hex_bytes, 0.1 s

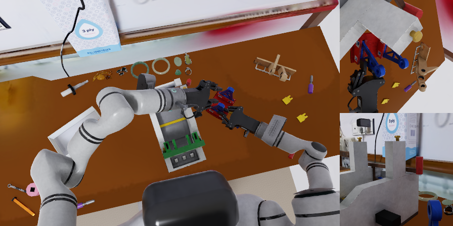R 188 919 246, -82 25 51, 53 -1 85, 15. L 129 725 243, 78 56 26, 19 -62 76, 34. Camera 975, 0 97 25, 100 0 0

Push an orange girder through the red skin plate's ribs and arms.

7FD7FD79F800800800C8983D7C87A880C82578D9BD
